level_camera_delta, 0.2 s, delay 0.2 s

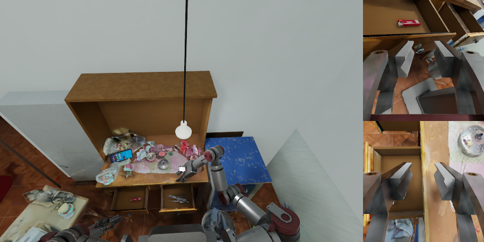R -17 1080 494, -49 87 6, 0 -7 100, 32. L -394 1200 277, 61 53 58, 79 -48 -39, 30. Camera 1200, 0 73 68, 100 -1 0

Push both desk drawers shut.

R501500502500500500501 L498503498498497499501
